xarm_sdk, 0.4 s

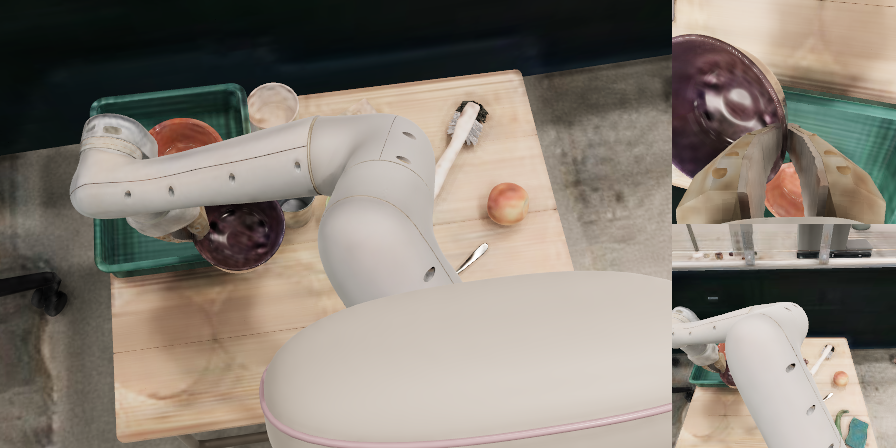R 571 222 172, 0 -22 -98, -4 98 -22, 8. Camera 54 110 1362, 38 -8 -92, -20 -98 0
arm.set_servo_cartesian([571.1, 222.3, 171.6, -167.4, -0.4, -177.8])
arm.set_gripper_position(47)

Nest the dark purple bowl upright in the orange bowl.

arm.set_servo_cartesian([631.0, 246.7, 169.1, -167.5, 0.8, -160.5])
arm.set_gripper_position(0)
